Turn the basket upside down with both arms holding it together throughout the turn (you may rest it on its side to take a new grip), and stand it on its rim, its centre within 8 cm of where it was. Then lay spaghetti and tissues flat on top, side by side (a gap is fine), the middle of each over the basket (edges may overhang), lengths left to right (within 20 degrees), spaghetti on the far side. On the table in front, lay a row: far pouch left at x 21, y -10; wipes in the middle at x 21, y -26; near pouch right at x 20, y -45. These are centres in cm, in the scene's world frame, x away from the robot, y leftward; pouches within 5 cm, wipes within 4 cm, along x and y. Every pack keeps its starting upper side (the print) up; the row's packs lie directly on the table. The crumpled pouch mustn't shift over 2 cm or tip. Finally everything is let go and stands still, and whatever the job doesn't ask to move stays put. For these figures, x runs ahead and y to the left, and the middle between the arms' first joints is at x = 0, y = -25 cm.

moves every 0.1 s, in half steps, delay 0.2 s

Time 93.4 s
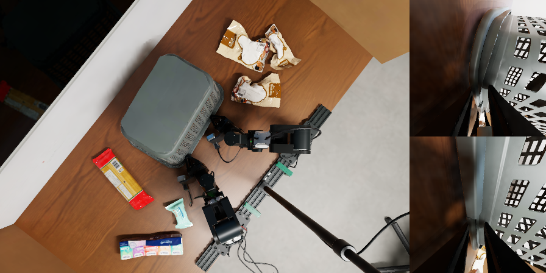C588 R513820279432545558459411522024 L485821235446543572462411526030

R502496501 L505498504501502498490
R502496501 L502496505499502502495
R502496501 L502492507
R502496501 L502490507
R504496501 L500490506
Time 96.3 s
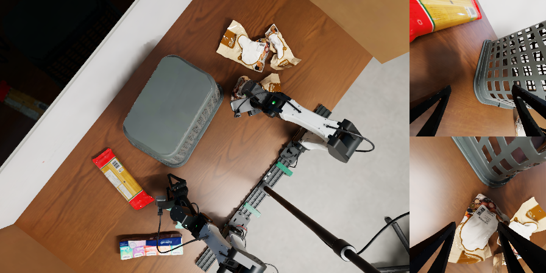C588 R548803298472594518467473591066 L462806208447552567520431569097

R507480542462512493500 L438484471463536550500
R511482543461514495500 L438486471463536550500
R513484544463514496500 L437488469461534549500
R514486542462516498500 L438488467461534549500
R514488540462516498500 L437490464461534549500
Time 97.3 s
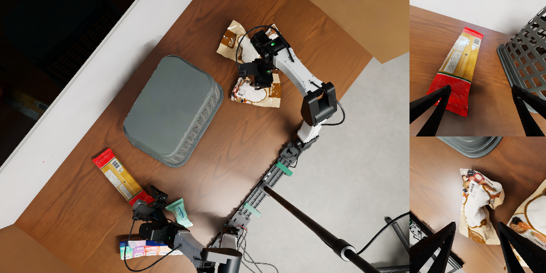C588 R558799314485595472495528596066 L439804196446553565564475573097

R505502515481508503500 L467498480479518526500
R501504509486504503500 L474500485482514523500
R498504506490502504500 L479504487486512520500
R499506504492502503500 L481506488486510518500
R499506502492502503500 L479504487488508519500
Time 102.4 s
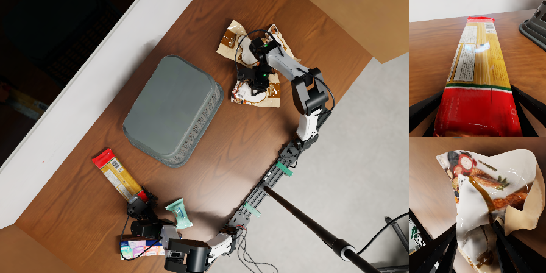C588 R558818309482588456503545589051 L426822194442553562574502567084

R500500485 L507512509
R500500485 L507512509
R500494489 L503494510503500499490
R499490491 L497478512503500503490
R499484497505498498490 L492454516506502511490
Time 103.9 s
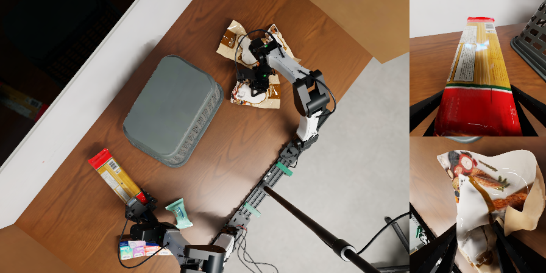C588 R557815307482588455503546589050 L428805194441551562574504567084

R500460504508500501490 L497340514512512530490
R500468504508500501490 L489354513513512533490
R503470499506502500490 L490340515512514535490
R505472493 L493342517513514533490
R505476493 L494358515511514532490
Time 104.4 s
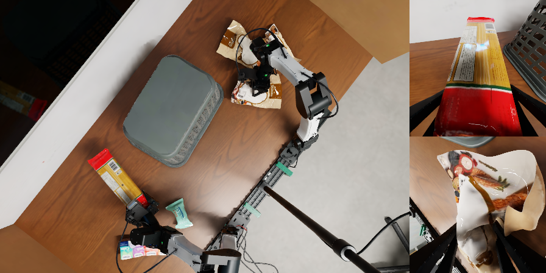C588 R557811307481588456503545589050 L431794194442552563575502567084

R511482483501502498490 L494346526513518533490
R517486472497502497490 L498336533512522530490
R516488476 L498350532513520533490
R512486481499502497490 L498344533513520537490
R513486477499504497490 L502340544513524531490
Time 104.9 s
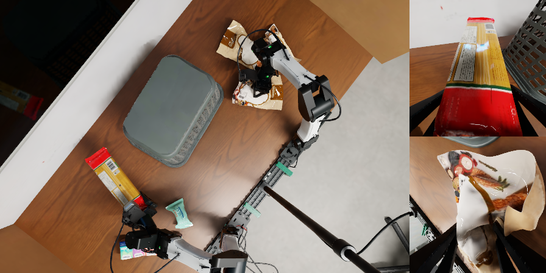C588 R559809304481588456504545589050 L431784195444552565576501565084

R513486479 L505356541514524529490
R514486475500506500490 L504344551515528532490
R511486477502506501490 L508348550514528529490
R512488470502506501490 L508340561514532529490
R505490483502506501490 L508362550516528530490
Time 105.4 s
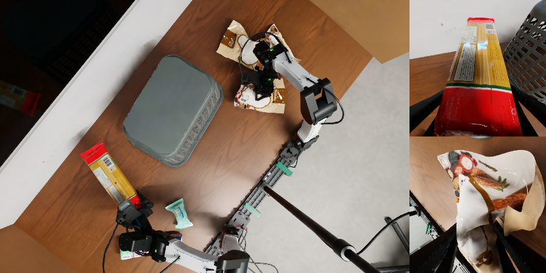C588 R561808300482588455506547588050 L430773199448552568580501560084

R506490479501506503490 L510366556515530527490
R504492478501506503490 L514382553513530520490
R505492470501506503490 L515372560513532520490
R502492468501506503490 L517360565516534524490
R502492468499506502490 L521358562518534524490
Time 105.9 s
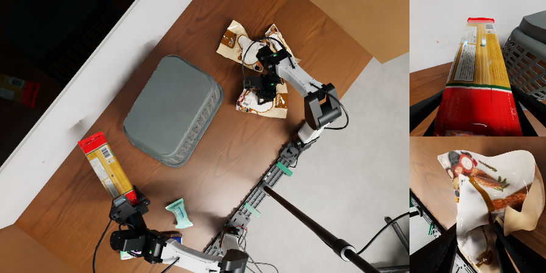C588 R563808296481588457509546588050 L430760207455550574586502552084

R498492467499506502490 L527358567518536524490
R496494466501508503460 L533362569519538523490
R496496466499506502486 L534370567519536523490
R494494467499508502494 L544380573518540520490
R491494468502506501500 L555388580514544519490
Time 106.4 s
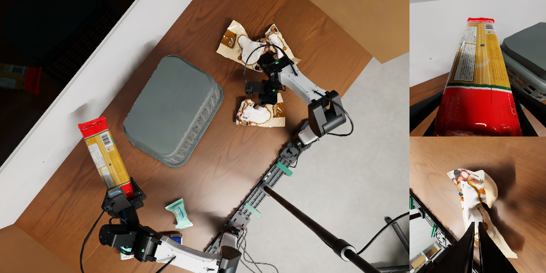C588 R564807290480588457512546588000 L430746218464547581592502540084

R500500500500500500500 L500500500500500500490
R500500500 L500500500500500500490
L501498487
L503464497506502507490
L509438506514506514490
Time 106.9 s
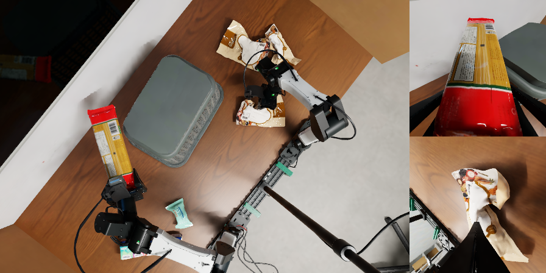C588 R563807287479588457512545588000 L432750223472555579594498535084

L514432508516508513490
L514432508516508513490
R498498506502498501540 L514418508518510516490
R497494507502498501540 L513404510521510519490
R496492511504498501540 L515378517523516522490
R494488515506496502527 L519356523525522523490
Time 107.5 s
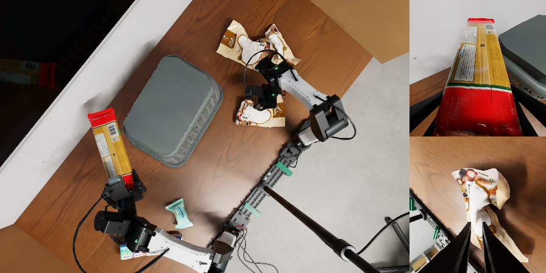C588 R563807287479588457512545588039 L431750222471556578593498536084

R493488517506496502517 L533348537529532524490
R495488517504496501500 L547350549530542527490
R497490514504496501500 L552368548526542526490
R501494513504494501500 L566390561521546523490
R504494512503494499500 L578406574518552520490
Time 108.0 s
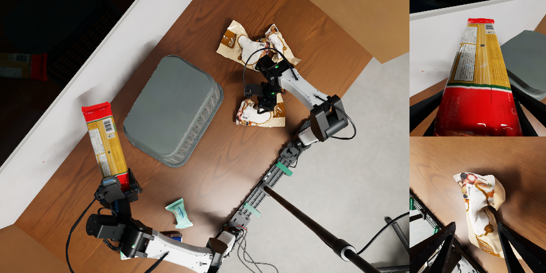C588 R562805289479588458510544589066 L431735226475550583596501529084

R504496512503494499500 L571418565517546517490
R505496515503494499500 L570424567520548521490
R507496514503492497500 L573428565521548519490
R506496513505494498500 L567430554522542520490
R507496514505492498500 L572432563529548524490
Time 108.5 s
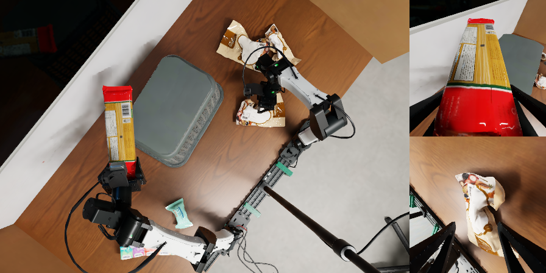C588 R562804289480588457506545589066 L440731239492552585600502508084

R507494514503490497500 L578432565532552528490
R509494516503488499500 L583436572536556529490
R509496516503488499500 L591442575538560530490
R509496516503488497500 L589454574538560528490
R507494516505490498500 L587460569539560526490
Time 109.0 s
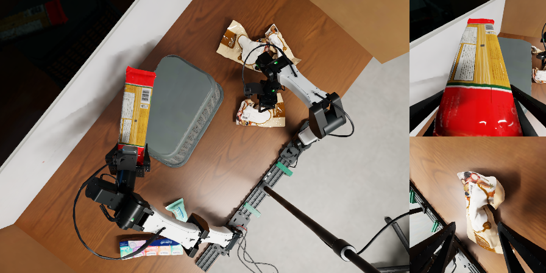C588 R563803290482588455501545589066 L448731253507547588598515485084

R507496514505492498500 L575462545532548517490
R506496511505494498500 L560482539528542511490
R506498511503494497500 L544492537527536508490
R506498513503494497500 L538496530525532508490
R506498513503496497500 L541480521524530505490
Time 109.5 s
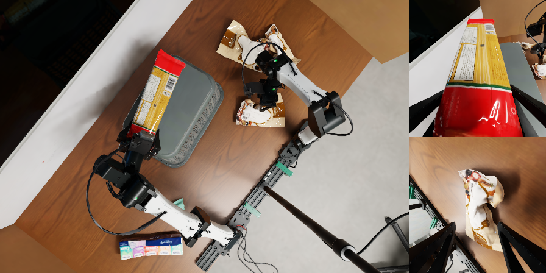C588 R563802291484588455497545589066 L454735267521539590589530466084

R506498511 L542472508519526501490
R506498511 L538468502517522500490
R506498511503498497500 L533468498516518498490
R506498511 L531466497514516497490
R506500511 L531468497514514497490
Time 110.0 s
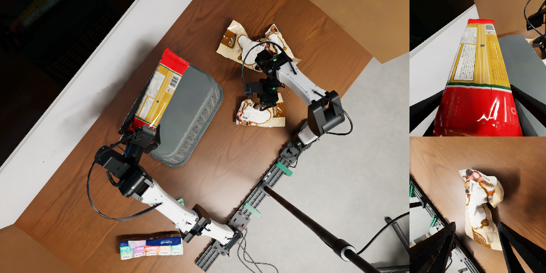C588 R563802291484588455495545589066 L455741270524540589587532462084

R506500511 L529466497514514497490
R506500511503498497500 L529466497512512496490
R506500511 L532456495514512497490
R506500511 L534454496516514498490
R506500511 L535450494516514498490
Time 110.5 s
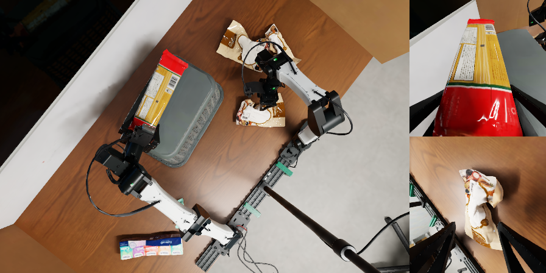C588 R563802292484588455495545589066 L453745270524542588587530462084

R506500511 L536442495518514498490
R507500509 L536438495520516499490
R505500509 L536438495520516499490
R503500508 L536438495520516499490
R504500506 L536438495520516499490
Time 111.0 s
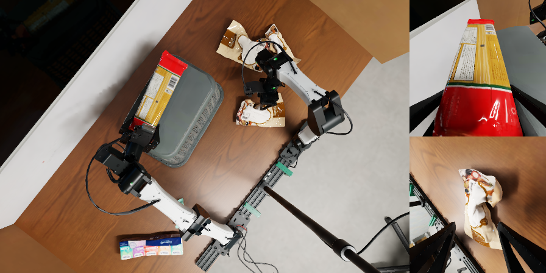C588 R563802292485588455495544589066 L453747270523543587588529462084

R504500506 L536438495520516499490
R504500506 L536438495520516499490
R507514494500498496500 L537436493520516499490
R509530482498496495500 L539434494521516502490
R507548472497496492500 L538434491520514504490
R506560464495498491500 L539436489518512503490
R501562460497498492500 L541436484516512502490
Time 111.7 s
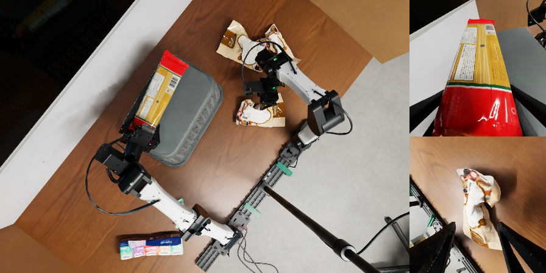C588 R563804292485589456494544590066 L453746271525541588587530461084

R501562455497500492500 L541430484518512503490
R502558456495502491500 L540428486519512505490
R503556454492502493500 L540432486518512503490
R503538465494502493500 L540434486516512502490
R505520472493502495500 L537434487516512502490
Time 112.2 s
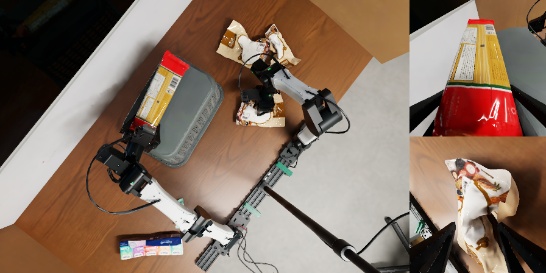C588 R562816287487589457492543590066 L454747270525541588587531461084

R503510482495504496460 L537434487516512502515
R503508482495502496460 L537432487516512502515
R505508483495502496460 L537434487516512502513
R504508484495502496460 L525454491509506504500
R504508484495502496460 L510484496
